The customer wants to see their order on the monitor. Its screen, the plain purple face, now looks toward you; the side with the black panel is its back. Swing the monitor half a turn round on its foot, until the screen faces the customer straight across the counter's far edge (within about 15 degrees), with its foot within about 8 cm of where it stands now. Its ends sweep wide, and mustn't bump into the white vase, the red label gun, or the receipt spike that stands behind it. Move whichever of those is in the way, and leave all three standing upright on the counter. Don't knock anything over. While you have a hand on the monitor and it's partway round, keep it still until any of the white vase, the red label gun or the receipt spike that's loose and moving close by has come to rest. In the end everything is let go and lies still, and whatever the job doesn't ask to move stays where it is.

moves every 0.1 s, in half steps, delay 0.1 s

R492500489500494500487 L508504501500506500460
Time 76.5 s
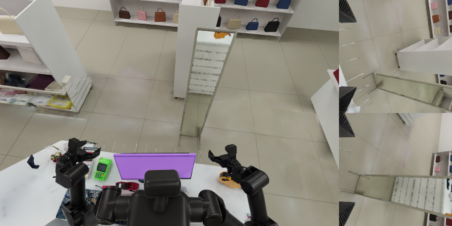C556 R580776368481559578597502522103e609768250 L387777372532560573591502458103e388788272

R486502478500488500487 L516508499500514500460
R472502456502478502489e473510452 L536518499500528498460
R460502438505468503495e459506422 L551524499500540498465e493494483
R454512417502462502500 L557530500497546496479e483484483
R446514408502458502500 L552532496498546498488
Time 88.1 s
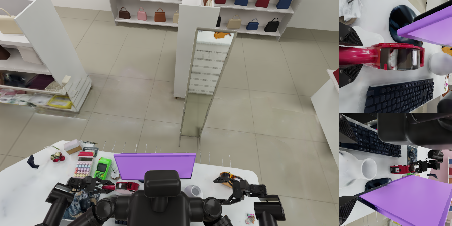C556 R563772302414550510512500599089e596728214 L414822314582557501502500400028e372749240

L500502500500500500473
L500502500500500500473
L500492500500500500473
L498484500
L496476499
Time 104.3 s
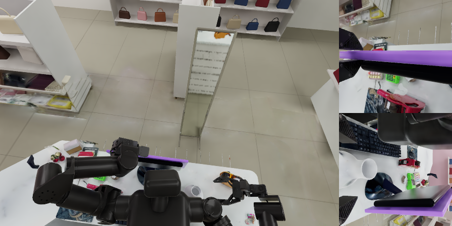C556 R563772302414550510512500599089e596728214 L426743345452585523489520403039e399665288

L502502498498502500510e515488481
L498494498e514486467
L492480501
L487462498
L483446497
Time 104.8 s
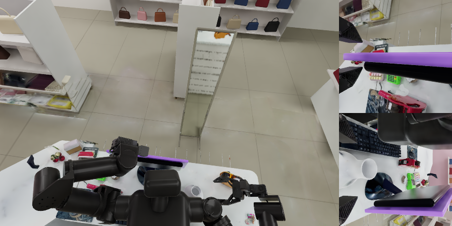C556 R563772302414550510512500599089e596728214 L425739345452585522487519403044e399664282

L482438499
L482438499
L486456499
L492472499
L496490499e514494475
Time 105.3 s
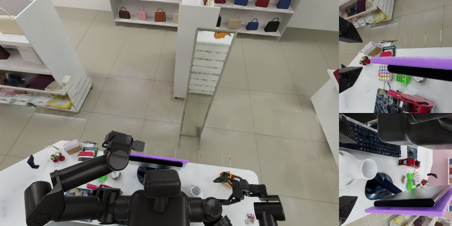C556 R563772302414550510512500599089e596728214 L421726346452585523488519403044e397665272

Le515492481
hold
hold
hold
hold
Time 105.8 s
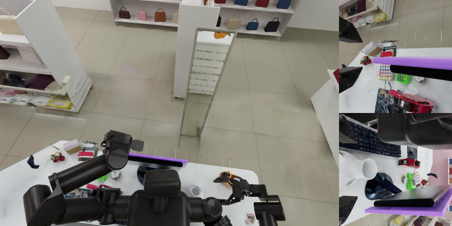C556 R563772302414550510512500599089e596728214 L421726345452585523488519403044e398664270

hold
hold
hold
hold
hold
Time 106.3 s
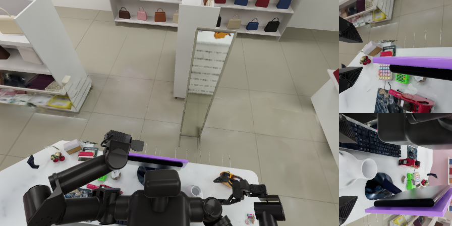C556 R563772302414550510512500599089e596728214 L421726345452585523488519403044e398664270

hold
hold
hold
hold
hold
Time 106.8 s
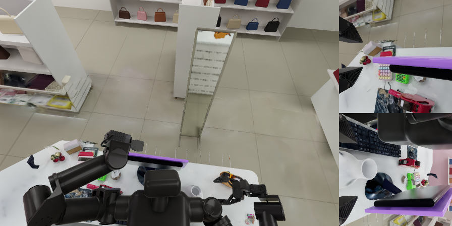C556 R563772302414550510512500599089e596728214 L421726345452585523488519403044e398664270

hold
hold
hold
hold
hold
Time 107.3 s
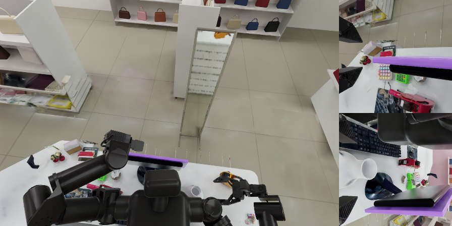C556 R563772302414550510512500599089e596728214 L421726345452585523488519403044e398664270

done
